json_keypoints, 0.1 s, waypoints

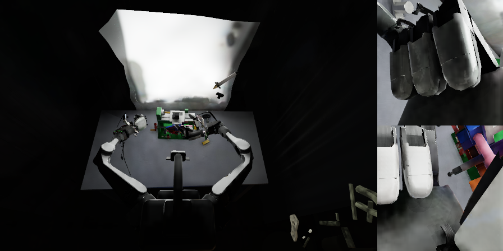R 500 -21 212, 80 60 -6, 58 -74 34, 89, tips 34 133 70, 39 17 79, 26 76 4, 40 74 -8, 53 73 -26. L 592 337 53, 32 33 -89, 53 -84 -13, 25, tips 36 -99 71, 36 -48 72, 20 -73 12, 33 -72 -2, 47 -71 -16. Camera -172 -18 1301, 51 -3 -86, -1 -100 2
{"right": {"points": [404.4, -92.5, 218.6, 468.9, 19.5, 193.1, 531.8, -61.0, 230.3], "thumb": [33.7, 133.1, 70.1], "index": [39.1, 16.8, 78.6], "middle": [26.1, 75.7, 4.2], "ring": [39.7, 73.7, -8.3], "little": [53.0, 73.2, -26.0]}, "left": {"points": [553.8, 296.7, 159.6, 603.5, 317.9, 50.1, 580.0, 355.4, 55.8], "thumb": [36.3, -98.9, 70.6], "index": [35.9, -47.7, 71.9], "middle": [19.9, -72.7, 11.9], "ring": [33.3, -71.8, -2.0], "little": [47.3, -71.2, -15.5]}}

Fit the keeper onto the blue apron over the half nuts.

{"right": {"points": [404.4, -92.5, 218.4, 467.1, 21.6, 191.8, 533.3, -62.8, 231.1], "thumb": [33.8, 132.6, 70.2], "index": [39.3, 17.5, 78.6], "middle": [26.0, 75.7, 4.2]}, "left": {"points": [583.5, 316.1, 161.5, 624.2, 327.4, 46.4, 591.5, 365.7, 49.7], "thumb": [36.4, -97.4, 70.2], "index": [35.9, -48.5, 71.6]}}
